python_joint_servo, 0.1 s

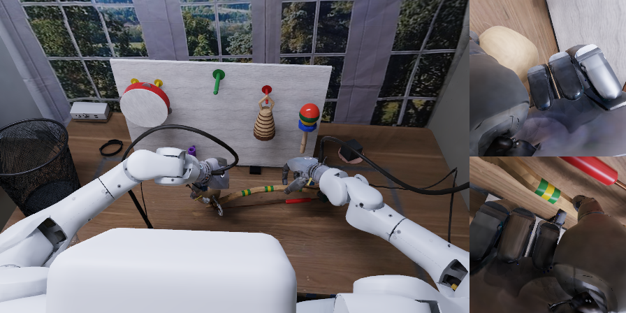R joints -34 -62 -43 -110 -20 -18 18, 577 -193 91, 4 25 -97, -100 8 -2, 14, tips -40 -157 224, -40 -181 225, -17 -149 123, 4 -150 118, 19 -160 112. L joints 16 40 50 -107 78 -40 -40, 563 55 108, 53 44 -72, 56 -82 -9, 76, tips -79 117 225, -83 213 223, -34 144 125, -13 145 122, 3 152 114. Camera -144 -37 954, 71 0 -71, 0 -100 0
right.servo_j([-0.586, -1.075, -0.757, -1.923, -0.341, -0.306, 0.311])
right.gripper.move(0.014)
right.move_thumb(-0.040, -0.157, 0.224)
right.move_index(-0.040, -0.181, 0.225)
right.move_middle(-0.017, -0.149, 0.123)
right.move_ring(0.004, -0.150, 0.118)
right.move_little(0.019, -0.160, 0.112)
left.servo_j([0.273, 0.694, 0.879, -1.867, 1.354, -0.699, -0.692])
left.gripper.move(0.076)
left.move_thumb(-0.079, 0.117, 0.225)
left.move_index(-0.083, 0.213, 0.223)
left.move_middle(-0.034, 0.144, 0.125)
left.move_ring(-0.013, 0.145, 0.122)
left.move_little(0.003, 0.152, 0.114)

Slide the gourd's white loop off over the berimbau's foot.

right.gripper.move(0.000)
right.move_thumb(-0.041, -0.156, 0.224)
right.move_index(-0.039, -0.180, 0.224)
left.servo_j([0.293, 0.722, 0.863, -1.893, 1.348, -0.691, -0.684])
left.gripper.move(0.033)
left.move_thumb(-0.080, 0.117, 0.225)
left.move_little(0.003, 0.153, 0.113)
